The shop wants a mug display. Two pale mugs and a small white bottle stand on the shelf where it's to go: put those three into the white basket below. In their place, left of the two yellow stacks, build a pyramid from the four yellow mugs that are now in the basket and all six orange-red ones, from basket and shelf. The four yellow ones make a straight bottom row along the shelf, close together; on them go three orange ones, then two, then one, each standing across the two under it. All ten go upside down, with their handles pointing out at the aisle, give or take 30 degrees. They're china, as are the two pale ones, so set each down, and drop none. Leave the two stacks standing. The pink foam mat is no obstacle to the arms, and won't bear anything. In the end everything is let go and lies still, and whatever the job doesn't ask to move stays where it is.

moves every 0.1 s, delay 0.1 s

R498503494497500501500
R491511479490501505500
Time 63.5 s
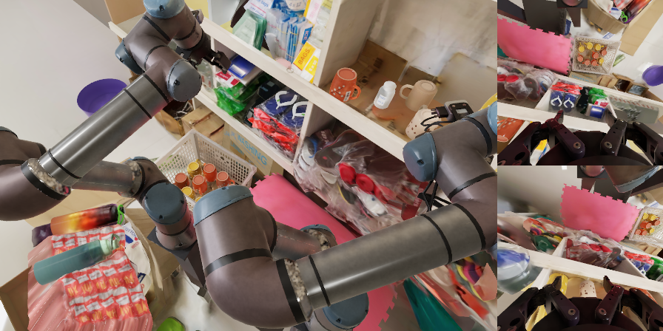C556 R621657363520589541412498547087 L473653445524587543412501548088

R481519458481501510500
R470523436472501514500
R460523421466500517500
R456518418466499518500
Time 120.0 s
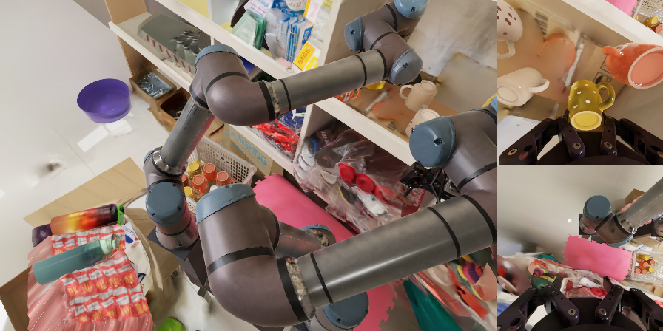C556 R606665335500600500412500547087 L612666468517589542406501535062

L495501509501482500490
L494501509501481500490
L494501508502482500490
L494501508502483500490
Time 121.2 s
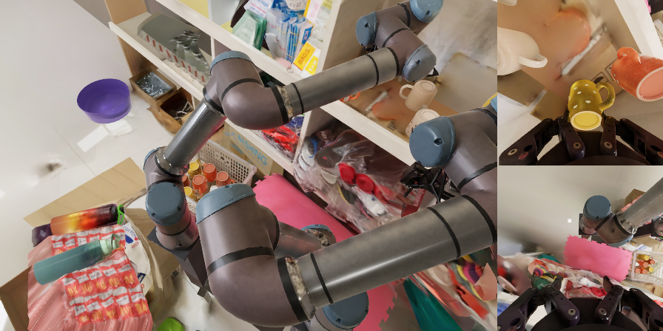C556 R606665335500600500412500547087 L608667474499588548400501498062

L498502502501495501490
L499503501501496501490
L499503501
L499504500
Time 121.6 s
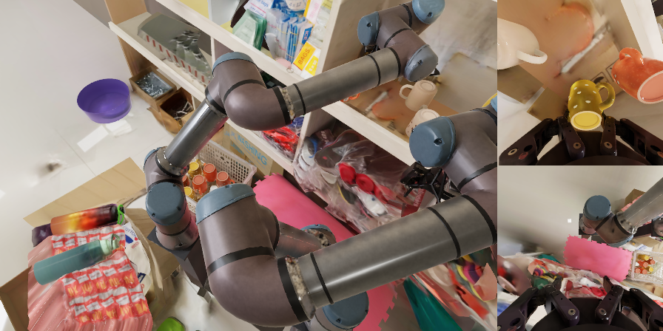C556 R606665335500600500412500547087 L607668474497587549400500493062

L499504500501498500490
L499504500
L499505500500498500490
L499504500500498500490
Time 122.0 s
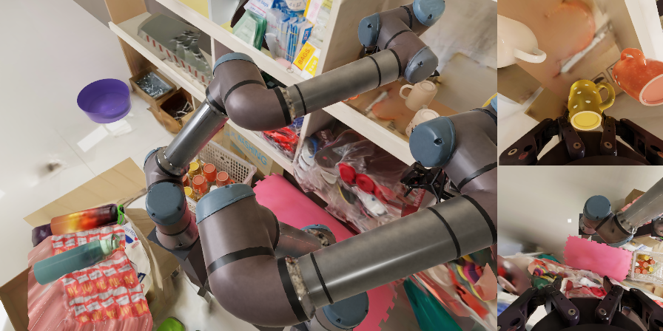C556 R606665335500600500412500547087 L607669475495587549400500491062

L499503500500498500490
L499503500
L500503500
hold
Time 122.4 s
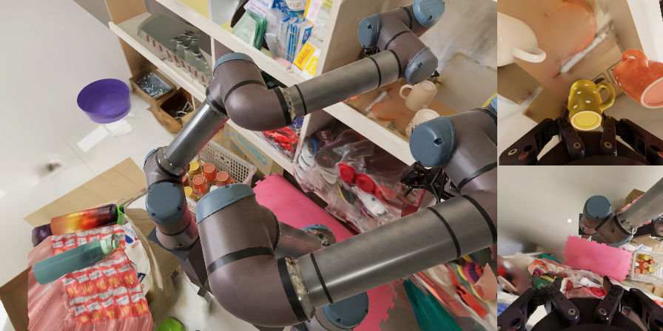C556 R606665335500600500412500547087 L606670475495587549401500489062

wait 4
L500500500
L500501500
L500502500
L500502500
L500503500
hold
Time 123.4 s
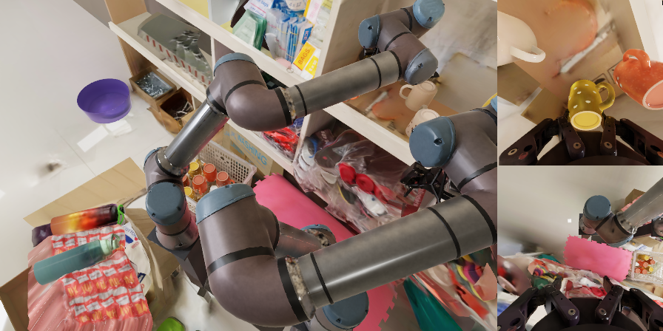C556 R606665335500600500412500547087 L606670475494587549401500489062

hold
L500500500
hold
L500499500
hold
L500499500500500500527
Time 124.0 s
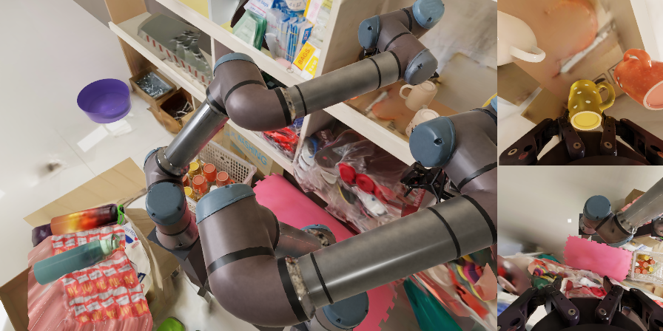C556 R606665335500600500412500547087 L606670475494587550401500489062

L500499500500500500527
L500500500500500500527
L500500500500500500527
L502493498501505501525
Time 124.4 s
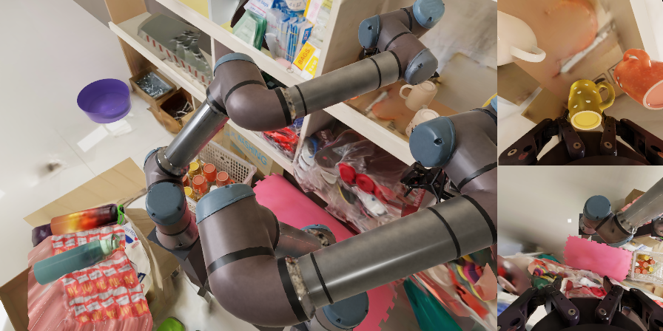C556 R606665335500600500412500547087 L607670475494587550401500489072

L504486495501510502507
L508481493503517503500
L510477492504522503500
L512478492505526504500
